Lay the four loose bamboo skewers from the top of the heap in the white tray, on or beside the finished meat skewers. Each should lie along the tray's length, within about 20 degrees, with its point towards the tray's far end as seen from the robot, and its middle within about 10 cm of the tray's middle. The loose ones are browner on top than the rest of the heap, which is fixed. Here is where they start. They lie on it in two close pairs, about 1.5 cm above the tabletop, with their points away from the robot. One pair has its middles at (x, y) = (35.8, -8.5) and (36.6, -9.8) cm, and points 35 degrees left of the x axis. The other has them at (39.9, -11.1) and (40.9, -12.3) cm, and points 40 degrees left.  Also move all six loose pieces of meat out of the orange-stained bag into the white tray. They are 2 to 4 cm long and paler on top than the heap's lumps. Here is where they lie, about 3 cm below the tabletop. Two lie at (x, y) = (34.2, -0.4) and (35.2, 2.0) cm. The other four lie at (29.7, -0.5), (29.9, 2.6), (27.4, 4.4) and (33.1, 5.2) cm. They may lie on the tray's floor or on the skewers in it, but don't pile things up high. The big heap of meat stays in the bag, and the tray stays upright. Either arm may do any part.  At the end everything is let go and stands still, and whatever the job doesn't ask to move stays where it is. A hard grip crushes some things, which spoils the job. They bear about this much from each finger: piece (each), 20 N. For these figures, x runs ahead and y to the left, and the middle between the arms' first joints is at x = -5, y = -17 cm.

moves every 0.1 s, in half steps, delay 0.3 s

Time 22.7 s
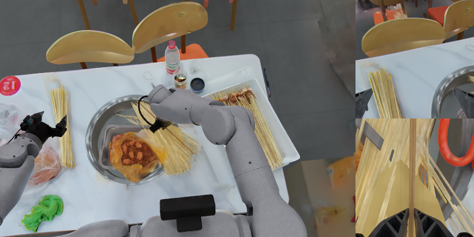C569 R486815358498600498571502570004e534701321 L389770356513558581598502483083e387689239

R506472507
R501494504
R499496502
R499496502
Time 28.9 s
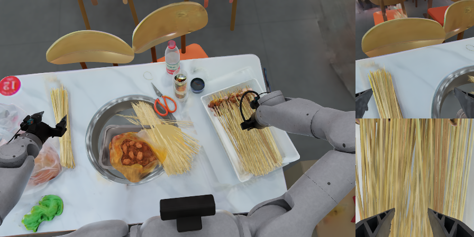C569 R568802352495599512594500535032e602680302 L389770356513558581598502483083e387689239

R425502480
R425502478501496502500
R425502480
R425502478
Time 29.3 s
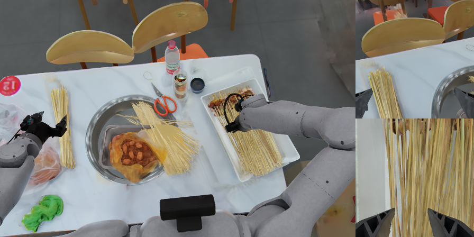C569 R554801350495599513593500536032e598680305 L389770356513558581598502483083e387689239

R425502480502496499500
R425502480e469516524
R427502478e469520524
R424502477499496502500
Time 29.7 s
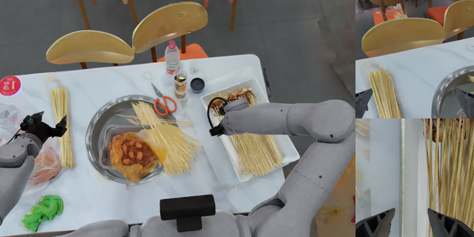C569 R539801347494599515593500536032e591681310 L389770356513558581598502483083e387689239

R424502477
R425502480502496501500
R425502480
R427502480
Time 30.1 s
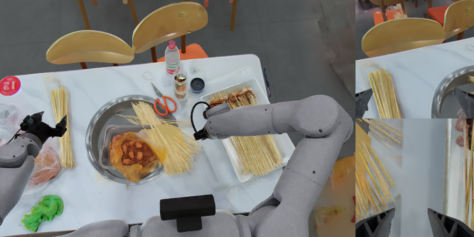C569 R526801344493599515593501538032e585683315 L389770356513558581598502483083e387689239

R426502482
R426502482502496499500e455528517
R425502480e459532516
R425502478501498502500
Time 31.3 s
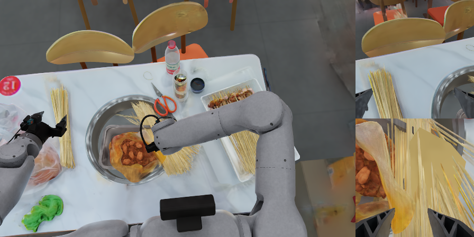C569 R483800334491598519591501541032e556696323 L389770356513558581598502483083e387689239

R425506480502498501500e452552493
R425518478
R428528484
R432530489
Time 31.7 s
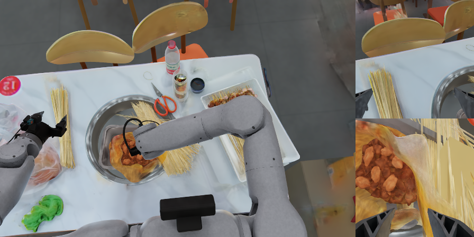C569 R468801332490598520591501541032e545702323 L389770356513558581598502483083e387689239

R448546493e454556478
R462562499e464564477
R475568499
R483542499
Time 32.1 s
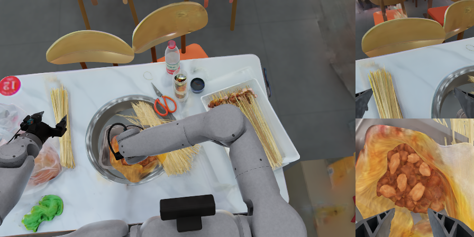C569 R454807330489597521591501542032e533711319 L389770356513558581598502483083e387689239

R492534500
R495536506
R499538504e496534487
R499530502e499534488
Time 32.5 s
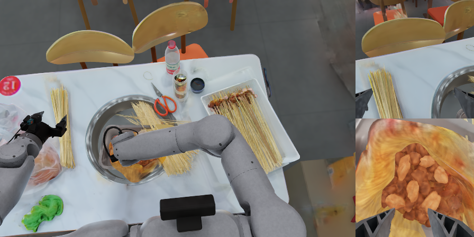C569 R450816330489597520591502542032e528719316 L389770356513558581598502483083e387689239

R499524498
R500520500
R498516501
R501514502
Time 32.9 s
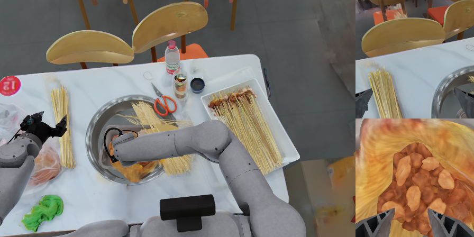C569 R449822331489597520591501542032e527724314 L389770356513558581598502483083e387689239

R501512502
R501512502e502520493
R501512502e504522493
R501512498
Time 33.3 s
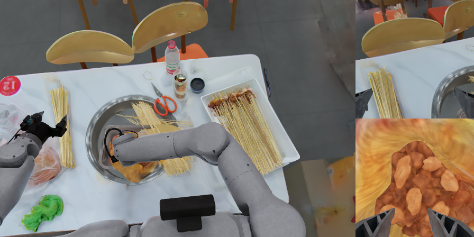C569 R449825332489597520591502541032e526726312 L389770356513558581598502483083e387689239

R504506501
R502502501
hold
hold
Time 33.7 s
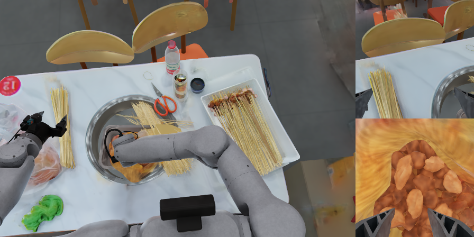C569 R449826332489597520591501542032e526729311 L389770356513558581598502483083e387689239

hold
R503510503
R503518503
R501520502
R499516498
R499514498
R500512500
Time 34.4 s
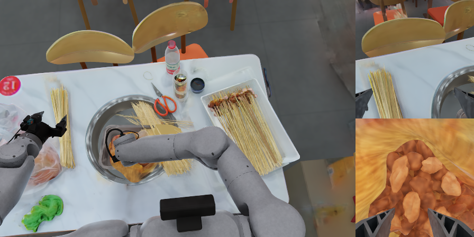C569 R449829333490597520591501541032e526730311 L389770356513558581598502483083e387689239

R500512500e502520491
R500512500e503520489
R501512496
R502506499
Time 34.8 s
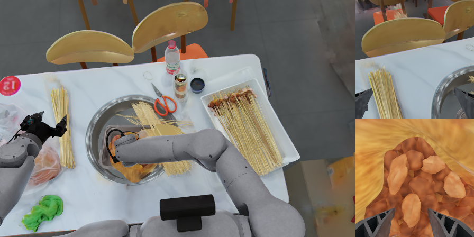C569 R449831333490597520591501542032e525731310 L389770356513558581598502483083e387689239

hold
hold
hold
R498500499500498500495
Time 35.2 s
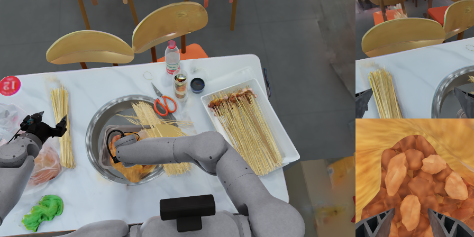C569 R449832333490598520591501542032e525733308 L389770356513558581598502483083e387689239

R498500499500498500495
R500500500500500500492
R500500500500500500492
R500500500500500500492
R502500499500500500492
R502500499500500500492
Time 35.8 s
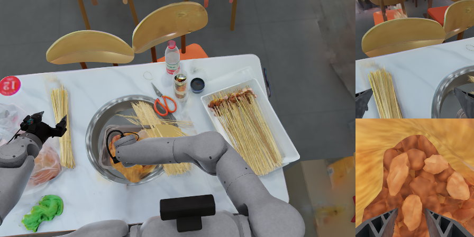C569 R449832333490598520591501542023e525733308 L389770356513558581598502483083e387689239

R502500499500500500492
R501500502500500500492
R501500502500500500495
R501500502500500500506
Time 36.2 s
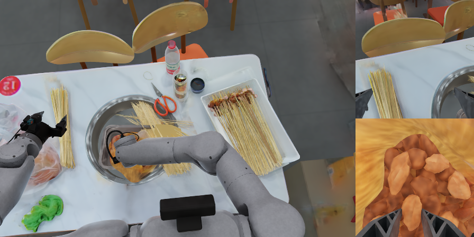C569 R449832333489598519591501542017e525733308 L389770356513558581598502483083e387689239

R501486498
R505470494
R505440490
R507420488
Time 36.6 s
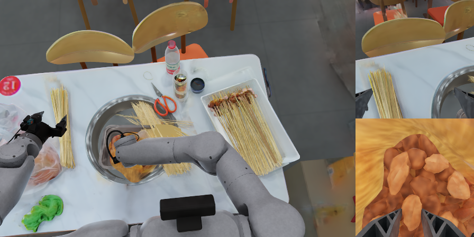C569 R449832332490598519591501542017e526732309 L389770356513558581598502483083e387689239

R505422490
R505434494e528486517
R511436495e530488516
R516432491
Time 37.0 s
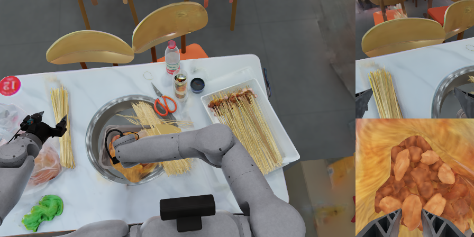C569 R451819329490598519591501542017e531728314 L389770356513558581598502483083e387689239

R512456497
R504482505
hold
hold
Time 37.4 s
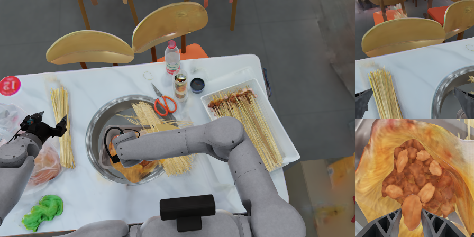C569 R453808328489598519591501542017e536725317 L389770356513558581598502483083e387689239

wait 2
R531476507
R563456517502502499500
R578464531
R575482534502502501500
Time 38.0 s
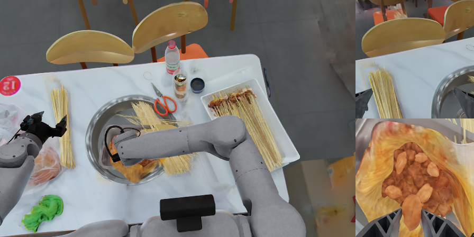C569 R454807328489598519590501543017e538724318 L389770356513558581598502483083e387689239

R572492531
R572496533502502501500
R572500533e566478504
R574502532504502499500e565478500
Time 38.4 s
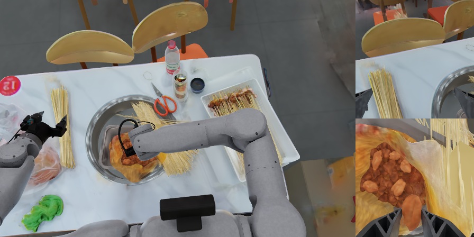C569 R469801333489597520591501542017e553720321 L389770356513558581598502483083e387689239

R574500532
R574500530502502501500
R574502532
R574502532
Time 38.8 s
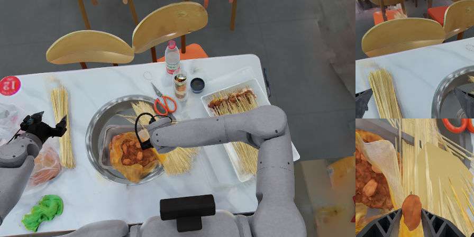C569 R483801339489597522591501541017e566716321 L389770356513558581598502483083e387689239

R574502532502504499500
R574500532
R574502530
R574502530502502499500e559498472
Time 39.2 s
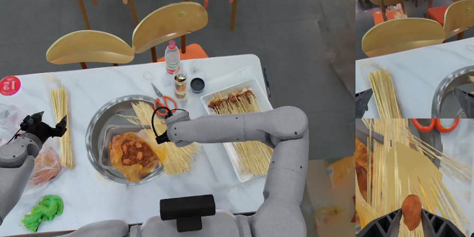C569 R496801345488596524592501540017e578714318 L389770356513558581598502483083e387689239

R574502530504504501500e558500470
R572502527
R572502527
R574502530
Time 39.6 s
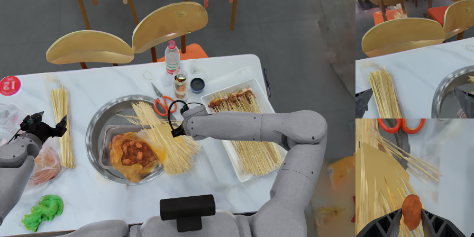C569 R510800352488596526592501539017e589712314 L389770356513558581598502483083e387689239

R574502532502504499500
R576502532
R576502530502504499500
R576502532e538500466
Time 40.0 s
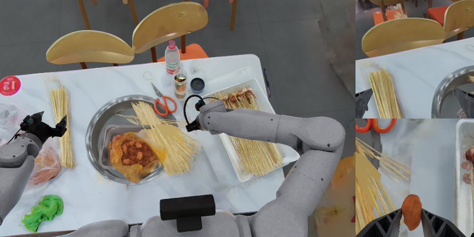C569 R522801356487596526592501539017e597711309 L389770356513558581598502483083e387689239

R578502531502504501500e536502466
R576504530
R576508530
R572512531
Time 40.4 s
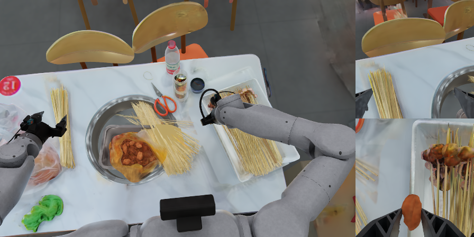C569 R537800363487595528592501538017e604710303 L389770356513558581598502483083e387689239

R567512530
R547508519502502499500
R532516516
R523526514
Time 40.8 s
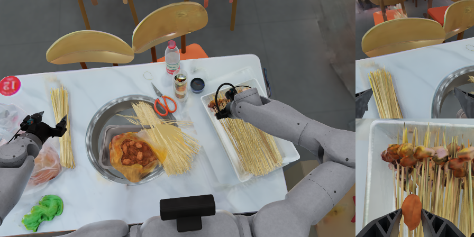C569 R549802368487595528593502538017e608709299 L389770356513558581598502483083e387689239

R521530515
R514526511
R511520507
R508518506
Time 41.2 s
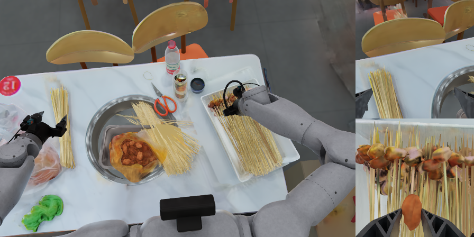C569 R555804372487595530593501537017e609710298 L389770356513558581598502483083e387689239

R506516505
R505514503
R505512503e492494509
R506512505e492494509
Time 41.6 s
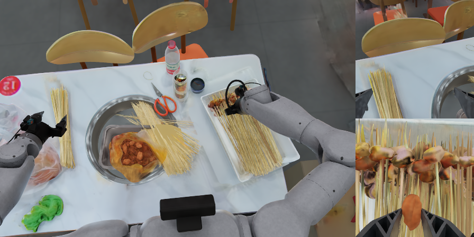C569 R557807374487595530593501537017e608710299 L389770356513558581598502483083e387689239

R506508507
R504506505
R501506502
R498504501
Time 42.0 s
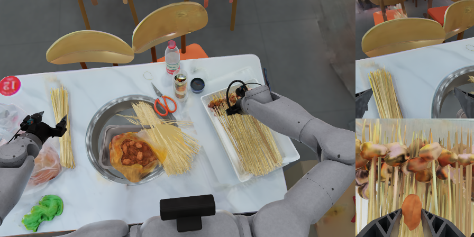C569 R559810375487595529593501537017e607710300 L389770356513558581598502483083e387689239

R499504498
R499504498
R499504498
hold
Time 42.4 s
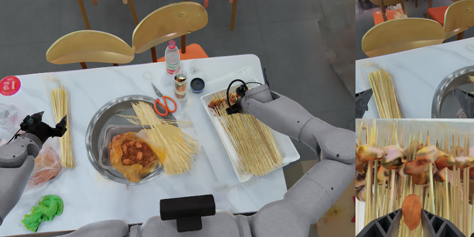C569 R559810375487595529593501537017e606710300 L389770356513558581598502483083e387689239

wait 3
R501496498500502500520
R501494498500502500520
R503480495500500500513
R504468493
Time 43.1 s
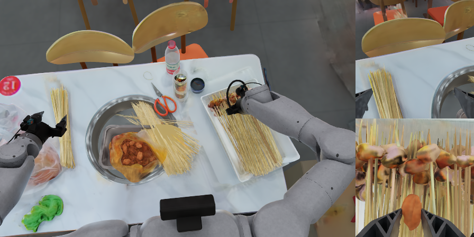C569 R559810375487595529593501537020e607710300 L389770356513558581598502483083e387689239

R490460488
R477456480
R462466478
R456476480
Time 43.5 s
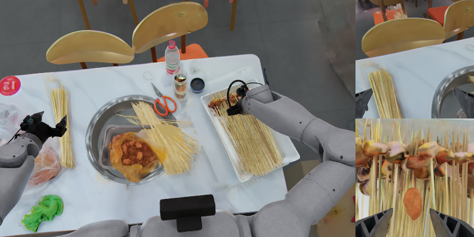C569 R559806373488595529593501536036e608709299 L389770356513558581598502483083e387689239

R443488475502502499500
R429490473
R422494469
R424496470502500501500
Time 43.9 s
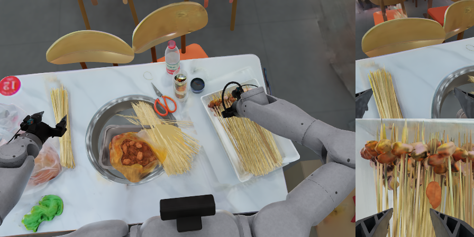C569 R552802369489595529594500535036e609708298 L389770356513558581598502483083e387689239

R424498470
R424498468502500499500
R424498468
R421498467502500499500
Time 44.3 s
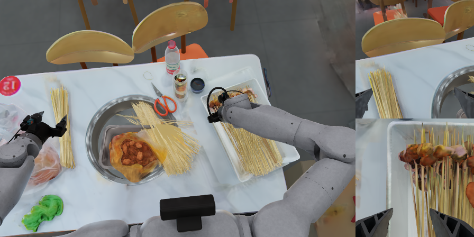C569 R537801363489594531594500534036e604709303 L389770356513558581598502483083e387689239

R424498468
R423498466502500499500
R424498468
R423498466502500501500
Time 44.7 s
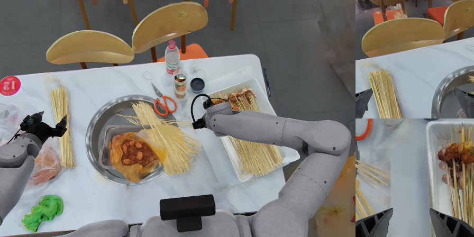C569 R523801357491594533595498532036e597712308 L389770356513558581598502483083e387689239

R424498468
R423498464502500499500
R424498468e439530520
R424498468502500499500e437528519
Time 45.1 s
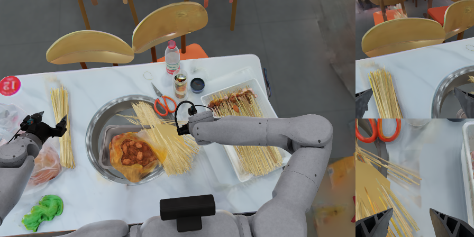C569 R510801352492593535595497530036e588715314 L389770356513558581598502483083e387689239

R426500468
R423500466502502499500
R426498468
R423498466502500499500
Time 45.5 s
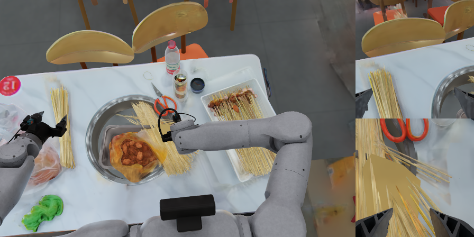C569 R496801346494593537596495529036e576720317 L389770356513558581598502483083e387689239

R426498468e420496513
R424500468502502499500e417490510
R426498474
R427500472504500499500
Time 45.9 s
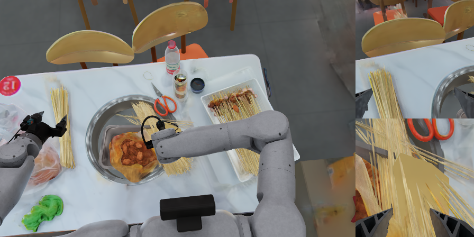C569 R484801341495592538596494526036e564722319 L389770356513558581598502483083e387689239

R430516475
R430528481e419500488
R435534486500502500500e421496486
R453542503
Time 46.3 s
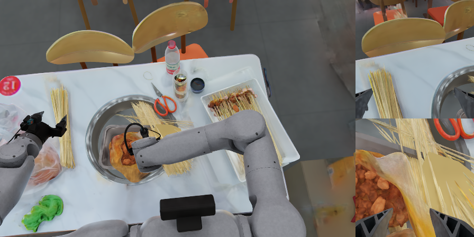C569 R470802336496591540597493525036e548722320 L389770356513558581598502483083e387689239

R469556515
R485562519
R493540511
R496532507
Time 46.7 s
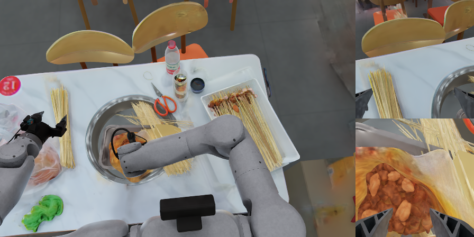C569 R459810335496591541597494524036e536724317 L389770356513558581598502483083e387689239

R497532511
R501532512
R501526510
R500522506
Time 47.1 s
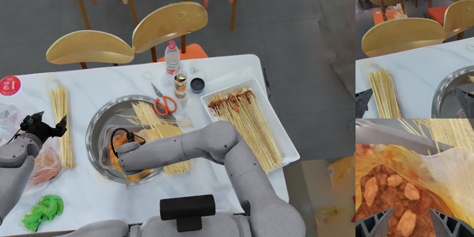C569 R457819338496591541597494524036e532728314 L389770356513558581598502483083e387689239

R499516504
R499514504
R499512504
R501510504
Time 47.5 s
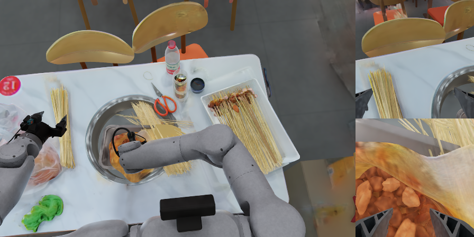C569 R457823340496591541597493524036e531730313 L389770356513558581598502483083e387689239

R501510502
R501510504
R501508502e502516491
Re502514493
